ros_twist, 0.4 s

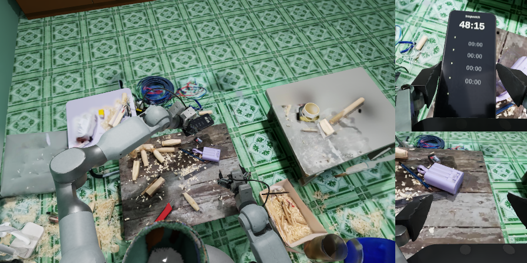R 486 -165 113, 82 23 -52, 31 -95 6, 92. L 690 5 132, 40 -50 -77, -78 -62 0, 71. Camera 72 -37 1183, 48 3 -88, 8 -100 1

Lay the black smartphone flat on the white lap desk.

right_twist: {linear: {x: -0.062, y: 0.052, z: -0.018}, angular: {x: -0.14, y: 0.26, z: 0.14}}
right_gripper: {position: 0.092}
left_twist: {linear: {x: -0.010, y: 0.141, z: 0.006}, angular: {x: -0.02, y: 0.00, z: 0.28}}
left_gripper: {position: 0.031}
